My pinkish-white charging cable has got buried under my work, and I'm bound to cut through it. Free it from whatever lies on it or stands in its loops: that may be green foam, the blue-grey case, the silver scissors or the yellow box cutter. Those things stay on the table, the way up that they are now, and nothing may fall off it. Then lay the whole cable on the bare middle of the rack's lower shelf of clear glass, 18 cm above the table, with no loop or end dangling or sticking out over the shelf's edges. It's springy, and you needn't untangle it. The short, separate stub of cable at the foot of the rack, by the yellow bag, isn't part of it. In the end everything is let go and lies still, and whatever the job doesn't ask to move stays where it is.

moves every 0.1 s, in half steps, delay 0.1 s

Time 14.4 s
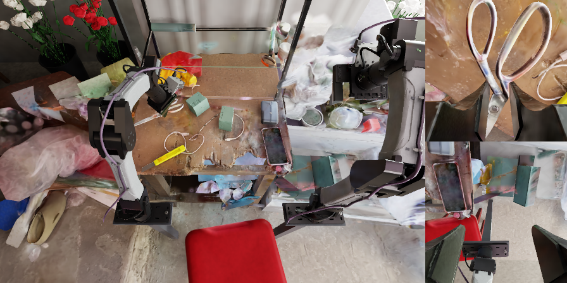C562 R598644356502588547600499499087 L446701388516596524574504433025

L466536557524468504490
L472536556522478504490
L480538552520484504490
L482534548521488506490
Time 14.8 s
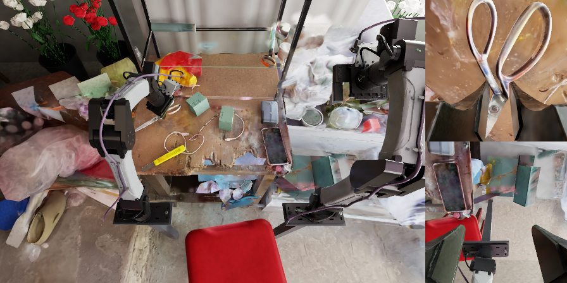C562 R598644356502588547600499499087 L444708390513595528582505443025

L483526545521490506490
L483518545521492506490
L484514547520492504490
L483516543518492505490
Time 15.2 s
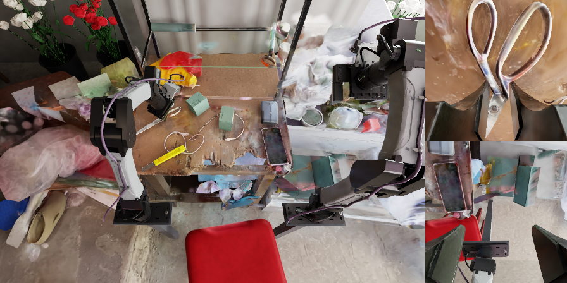C562 R598644356502588547600499499087 L443712390513595529583506444025

L483518541516492505490
L485518539516492505490
L485512539517492507490
L485506537517494507490
